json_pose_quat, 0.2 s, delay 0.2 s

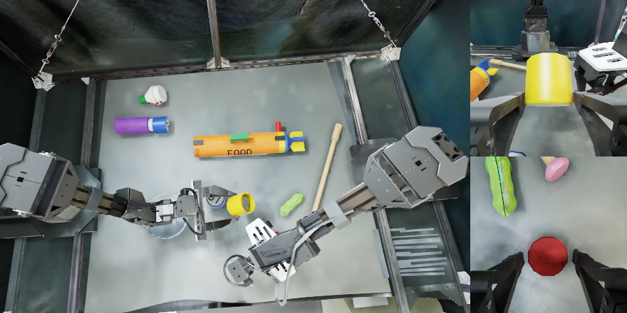R -166 -122 27, 12 -22 -97, -88 -47 0, 61. L -69 -17 95, 2 -100 -9, -100 -2 1, 52. Camera -181 -17 835, 32 -1 -95, -9 -100 -1
{"right": {"position": [-0.166, -0.122, 0.027], "rotation": [0.066, 0.851, -0.509, 0.109], "gripper": 0.061}, "left": {"position": [-0.069, -0.017, 0.095], "rotation": [0.475, 0.530, -0.513, 0.480], "gripper": 0.052}}

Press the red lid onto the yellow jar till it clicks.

{"right": {"position": [-0.165, -0.121, 0.040], "rotation": [0.065, 0.849, -0.514, 0.108], "gripper": 0.036}, "left": {"rotation": [0.474, 0.530, -0.513, 0.480], "gripper": 0.036}}
